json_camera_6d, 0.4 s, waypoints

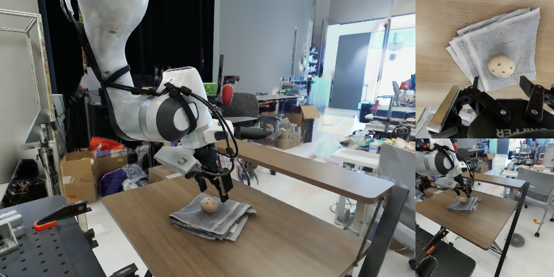R 17 154 674, 23 88 42, -67 -17 73, 80. Camera 379, 0 -97 -24
{"arm": {"position": [0.017, 0.154, 0.674], "rotation": [-0.711, 0.443, -0.546, -0.666, -0.175, 0.725], "gripper": 0.080}}

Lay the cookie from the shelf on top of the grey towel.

{"arm": {"position": [-0.011, 0.082, 0.632], "rotation": [-0.721, 0.413, -0.556, -0.662, -0.175, 0.729], "gripper": 0.088}}
